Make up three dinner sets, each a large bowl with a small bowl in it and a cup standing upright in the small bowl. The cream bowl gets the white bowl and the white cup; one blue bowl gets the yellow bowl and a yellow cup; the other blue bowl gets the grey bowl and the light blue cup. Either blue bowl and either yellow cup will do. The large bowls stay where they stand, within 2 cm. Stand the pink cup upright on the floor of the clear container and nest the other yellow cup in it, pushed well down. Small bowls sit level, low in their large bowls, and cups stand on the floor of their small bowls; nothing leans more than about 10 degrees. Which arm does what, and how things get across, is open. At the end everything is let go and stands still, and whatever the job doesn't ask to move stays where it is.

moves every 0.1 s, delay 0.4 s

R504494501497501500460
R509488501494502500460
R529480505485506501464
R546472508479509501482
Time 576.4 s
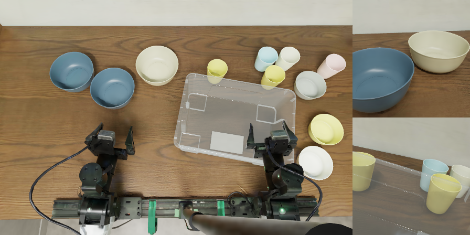C571 R571681311500511599598479503093 L453685310513514598599497487094

R559476512472510502492
R562482515470507502500
R565491517469506502500
R569498517469506501500
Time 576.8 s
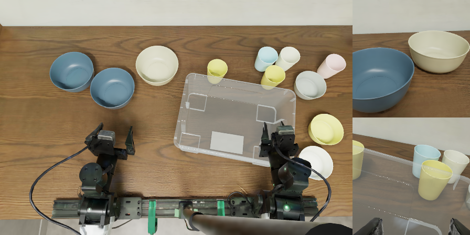C571 R579680312508526596598481497041 L453685310513514598599497487094

R570510516469507501500
R572519514469509500500
R559532509473508499500
R547541506478508497500
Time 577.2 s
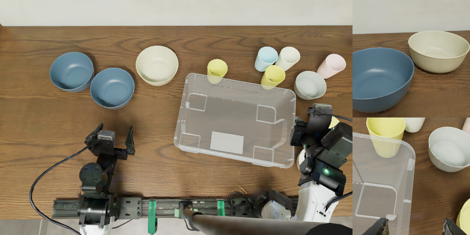C571 R601679315518564575598487488037 L453685310513514598599497487094

R527542500486505497500
R517537499493503496500
R509526498497501497500
R502526493496500499500
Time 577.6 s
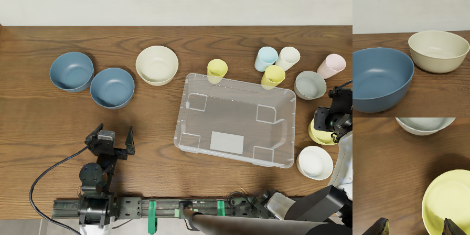C571 R620689319517587547598490484037 L453685310513514598599497487094

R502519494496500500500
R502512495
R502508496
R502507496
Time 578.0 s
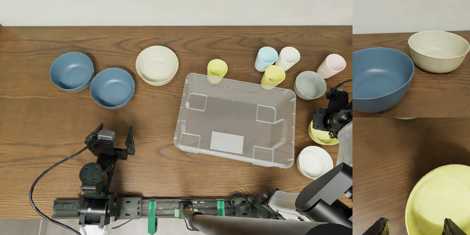C571 R625699320520589540597486481037 L453685310513514598599497487094

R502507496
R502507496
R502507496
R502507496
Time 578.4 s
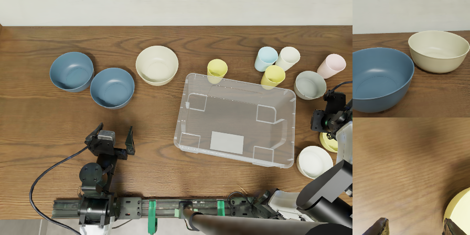C571 R625701320520590539597486482037 L453685310513514598599497487094

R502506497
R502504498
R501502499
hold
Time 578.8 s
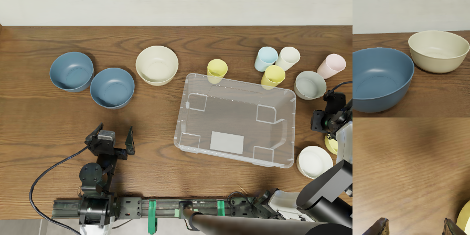C571 R625702320520590539597486482037 L453685310513514598599497487094

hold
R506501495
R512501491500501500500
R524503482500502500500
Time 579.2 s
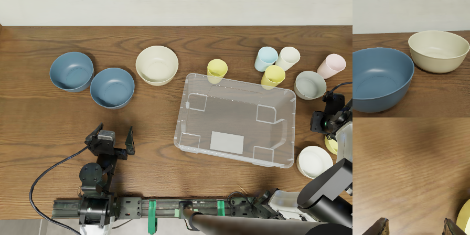C571 R626703319520590537597486482037 L453685310513514598599497487094

R532504477
R532514478501500500500
R529521484
R514531493502497501500
R501540498501496503500
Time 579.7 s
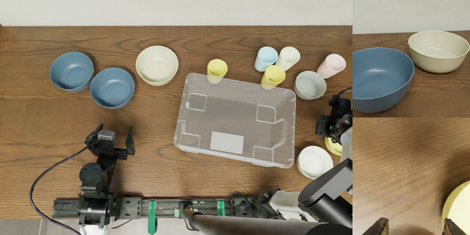C571 R632704314523591535596485478037 L453685310513514598599497487094

R493536503501496503500
R493530503501497503500
R495519504501498502500
R495513504
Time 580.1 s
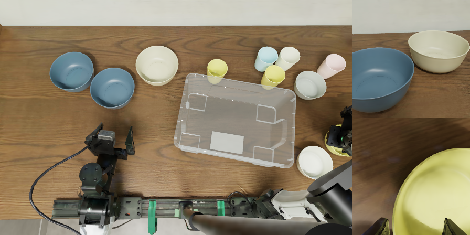C571 R642711308526590536595482476037 L453685310513514598599497487094

R495507504501499502463
R496503504501499502463
R496501504501499502488
R495502504501499502494
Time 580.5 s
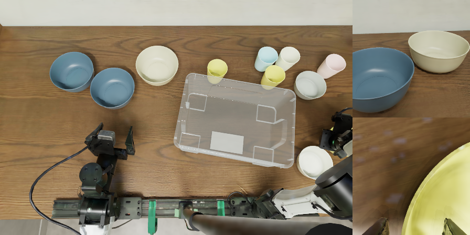C571 R642721308524590536596483477037 L453685310513514598599497487094

R495502504501499502494
R495502503501499502494
R497493504501499503494 L499497500497500500460
R499484506501499503494 L498493500494499501460
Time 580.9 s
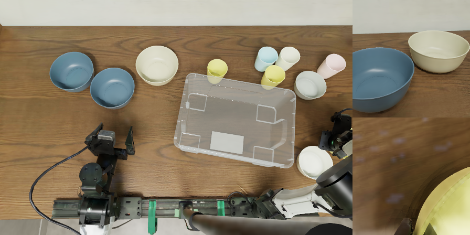C571 R642722308525590535596483477006 L453685310513514598599497487094

R498459507502497502494 L491486498487498502463
R500435510504495500494 L485471498485497503482
R502408515507493495494 L479466498482497504492
R503394519509492492494 L478470498478499505500
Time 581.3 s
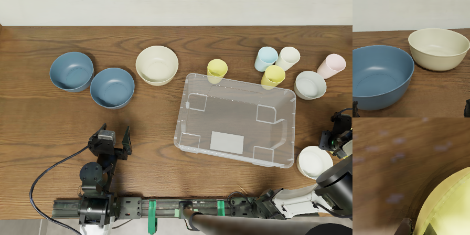C571 R641722307523591534596484477006 L453687310513518598599497488064

R491396516509490493494 L477475499476500505500
R480402515508489494494 L478478501477501506500
R456425515507486495494 L479480502480502505500
R438445517507484495494 L479482503483502505500
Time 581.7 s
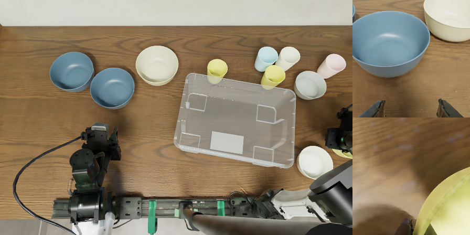C571 R638706306516594531598490481006 L446686308506545589600495496037

R422466513506484497494 L482482504488501505500
R416481508505486499494 L485483504491501505500
R413493502502488501495 L487485504494501505500
R415496501502490501495 L487486505497500505500
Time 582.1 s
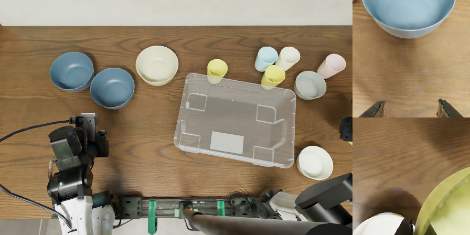C571 R629681308515592535599487491006 L439685305502573568600496501037

R417496500501491501495 L489486505501500505500
R418496499501493501495 L491486505502500504500
R419496498501495501495 L493487504503500504500
R421497497501496501495 L494487505503499503500
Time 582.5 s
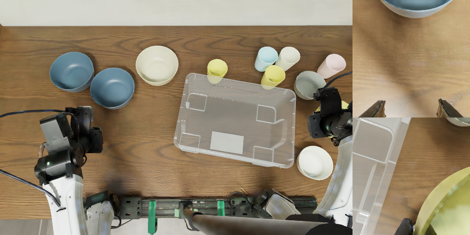C571 R601675312509591541598484514006 L436685305503584555600496500037

R423497497501497501495 L494487504503499503500
R424497499501498501495 L494487504503499503500
R424495502501498501495 L494487504503499503500
R422489506504497502495 L494487505503499503500
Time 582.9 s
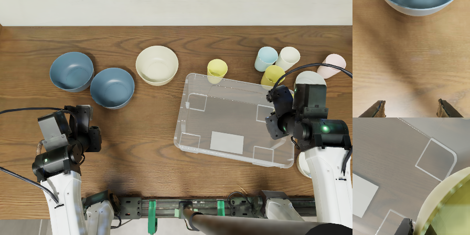C571 R570675313500591542593484534006 L435684305503585553600497500037

R420486508505496503495 L494487505504499503500
R418486508505495503495 L495490504503499503500
R417487507505494503495 L496492503502500502500
R416487507505493504495 L496492503502500502500
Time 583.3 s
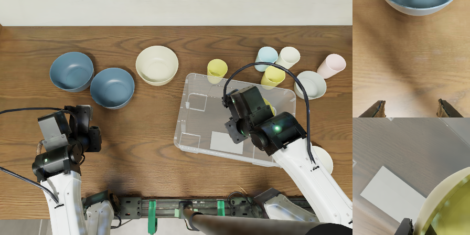C571 R543678311496592538587484548006 L435684305502584553600497500037

R415487506504492504495 L496492503503500502500
R414487506504491504495 L496492503503500502500
R414492504503490503495 L496492503502500502500
R416497502503490503495 L497492503502500502500
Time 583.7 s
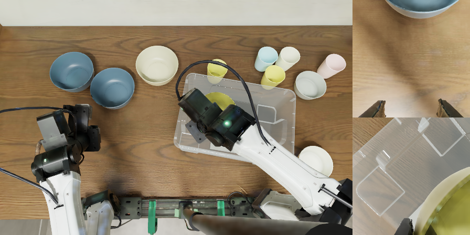C571 R515678313491592538580483558006 L435683305502584554600498500037

R430521500502491503495 L497492503502500502500
R444542499502491502495 L497492503502500502500
R465557498501492501495 L497492503503500502500
R481567495500492498495 L497492503503500502500
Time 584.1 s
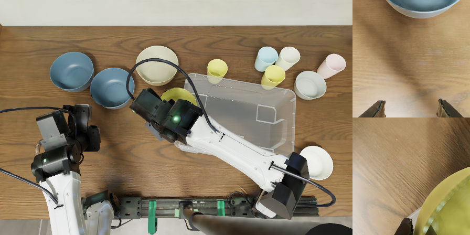C571 R486678315485591538571484568006 L434683305501584554600498500037

R494562492498494496495 L497492503502500502500
R498551491498495497495 L497492503502500502500
R497534491499496499495 L497492503503500502500
R497523492 L497491503503500502500
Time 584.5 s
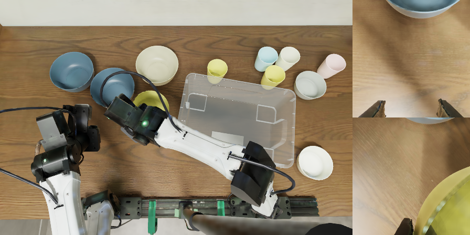C571 R468692317477589539567485573006 L434683305501584554600498500037

R497513493 L497492503502500502500
R496507493 L497492503502500502500
R496503494 L497492503503500502500
R495502494 L497492503502500502500
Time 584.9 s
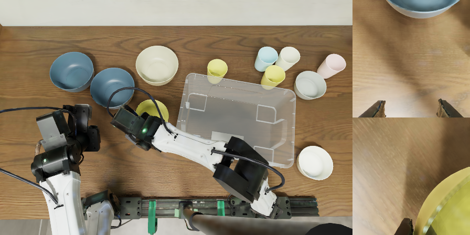C571 R468708317478590538564484575006 L434683305501584554600498500037

R495502494 L497492503502500502500
R495502494 L497492503503500502500
R495502494 L497492503503500502500
R495502494 L497492503502500502500
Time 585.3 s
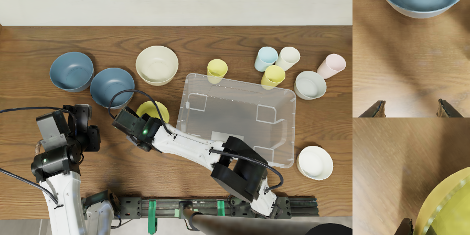C571 R468711316478590538563484576006 L434683305501584554600498500037

R496502494 L497492503502500502500
R497501496 L497492503503500502500
R498500498 L497492503503500502500
L497492503502500502500
L497492503502500502500
L497492503503500502500
L497492503503500502500
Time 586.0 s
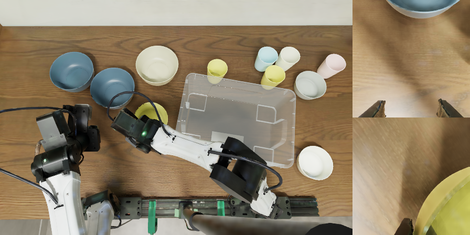C571 R467711315477590537562484577006 L434683305501584554600498500037

L497492503502500502500
L497492503502500502500
L497492503503500502500
L497492503503500502500
L497492503
L497492503502500502500
L497492503502500502500
L497492503
L498493503
L498494502
L498494502
L498494502
R500509501 L498495502
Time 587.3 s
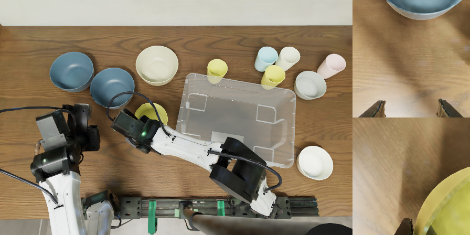C571 R467711315478590537562484577006 L434683306501584554600499500037

R500518501 L498494502
R502530500 L498495502
R506539498498500497495 L498495502
R507533498498500497495 L498494502
R507524498 L498494502
R505512499500501499518 L498494502
R507512498498501498518 L498495502
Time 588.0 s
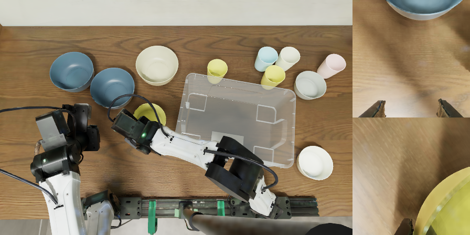C571 R465716316475589538563485577006 L434682306501584555600499500037

R508512497498501497513 L498495502
R507508498 L498496502
R506506498 L498496501
R506506498 L499496501
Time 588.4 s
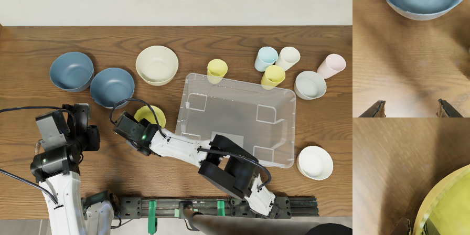C571 R465721316476589538562484577016 L434682306501584555600499500037

R505501498 L499497501
R505496498 L499497501
R503485498 L499497501
R498472500 L499497501
R492451502501502503500 L499497501
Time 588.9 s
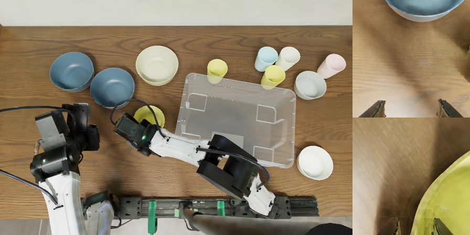C571 R465722316477590538562484577023 L434682306501584555600499500037

R489434504502503506500 L499497501
R502419508502507508513 L499498501
R516408513503511510513
R536411518502516510506
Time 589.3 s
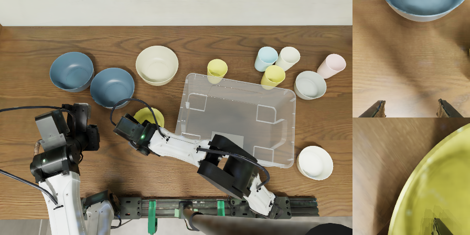C571 R468721314483592534561483578023 L434682306500583555600499500037

R552421524502519511500
R568440528500522509500
R577456525499522508500
R583476520497521506500
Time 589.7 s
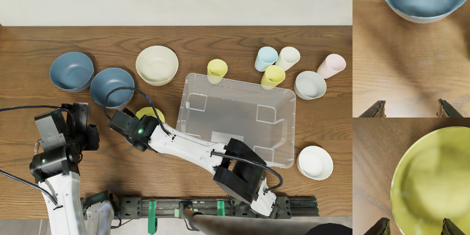C571 R471703313485593533563483576035 L434681306500583555600500500037

R584487517497520505500
R585491516497519505500
R584492516498518505500
R583493516498517505500
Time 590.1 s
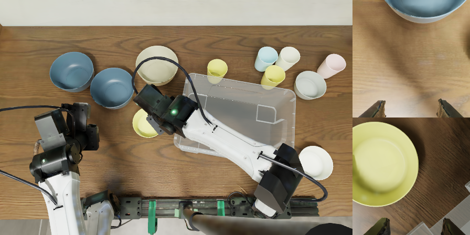C571 R492685322485592537578488561035 L434681306500583555600500500037

R581494515498516505500
R580495514499515506500
R580495513499515506500
R579495513499514505500
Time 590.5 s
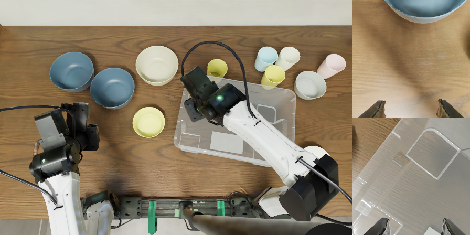C571 R521684328491593536591493541035 L434681306500583555600500500037

R578495513500514505500
R577495513500513505500
R577495515500513505500
R576495519500513506500 L505500504499501499500
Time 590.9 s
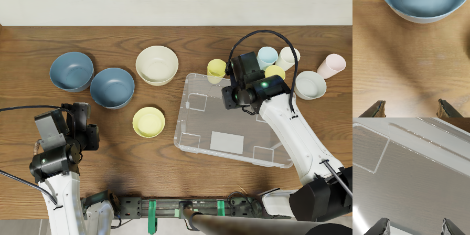C571 R549684335495593535598498520035 L434681306500583555600500500037

R576494520501513506500 L510500507498502498500
R577494520502514506500 L524500517495504497500
R577493519502514505500 L538501525493507495500
R577496519502514505500 L549506532490508493500
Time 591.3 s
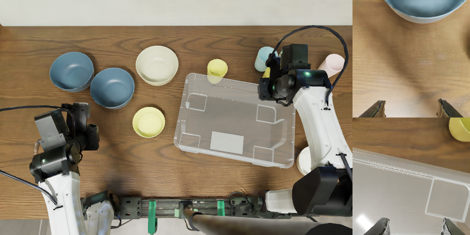C571 R577684340498594534600502499035 L434681306500583555600500500037

R578498520502515505500 L553510535488507492500
R578505519503515505500 L554519536487507493500
R578510519503515505500 L553525535487507493500
R570519515502515505500 L543533527489506494500
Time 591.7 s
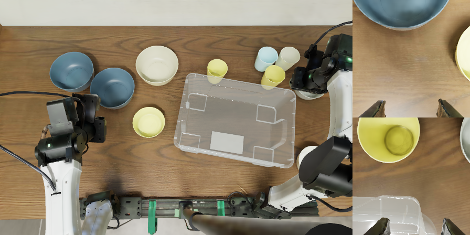C571 R604684347500594533598507480035 L442681312507586550600498491037

R562526513502514504500 L535538519491505495500
R541531508502511504500 L523536508493504496500
R525531504502509503500 L517534501495503496500
R512523502503506502500 L512529494496501496500
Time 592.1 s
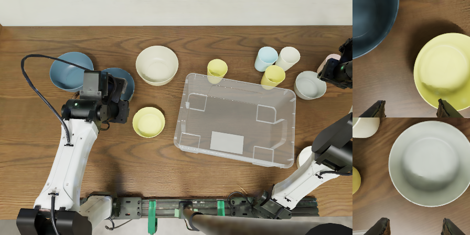C571 R630688354502594534592511464035 L458687325516592536598490480037

R503520497501504503500 L510528488494501497500
R501515493499503504500 L509522486493501497500
R502507493500503503500 L510517487494501497500
R503504495500503503500 L510515488495501497500
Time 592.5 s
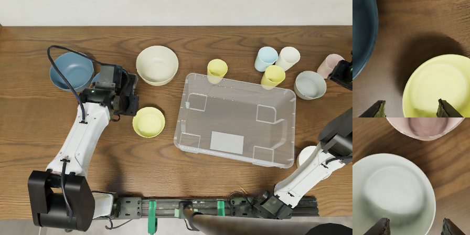C571 R644699358504593535589513456035 L463696332519592534597489477037

R503504494500503503500 L509515488495501497500
R503503494500503503500 L509514488495501497500
R503503494500503503500 L509514488495501497500
R503503494500503503500 L509514488495501497500
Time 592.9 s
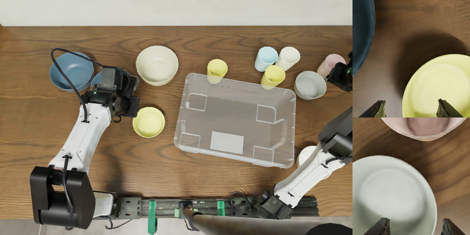C571 R643702358504593535588513455035 L463698331519592533597488477037

R503503494500503503500 L509514488495501497500
R503503494500503502500 L509513488495501497500
R503503494499503502500 L509513488495501497500
R501501497 L508510490495501498500
L507509492496501498500
L506509492496500498500
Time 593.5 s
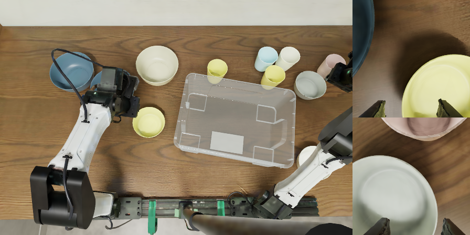C571 R644702358503593536588514455035 L463699331519592533597488477037

L506508492496500498500
L506508492496500499500
L506508492496500499500
L506508492496500499500
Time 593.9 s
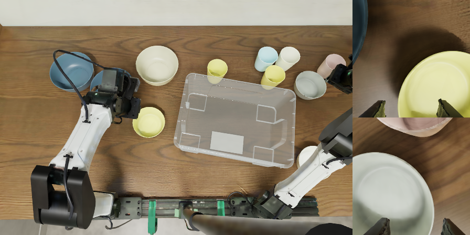C571 R644703357503594535587515453035 L463700330520593532596487477037

R502499500 L505508492496500499500
R502499500 L505508492496500499500
R502499500 L504508492497500499500
R501499501 L504508492496500499500
R501499501 L504508492496501499500
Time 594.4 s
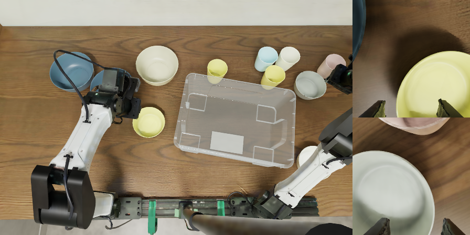C571 R644703356502594535587515453035 L464700330520593532596487477037

L505508493497501499500
L504508493497500499500
L504508492496500499500
R502506500 L502514487496500499500
R503514499501501500500 L499520482497499499500
R503530498 L499536481497498499500
R499546494 L499544484498498499500
R497546494497500502500 L500543487497498499500
R495542494497500502500 L499543487495499499500
R495530495 L500534488495499499500
R496521495 L501525488495499499500
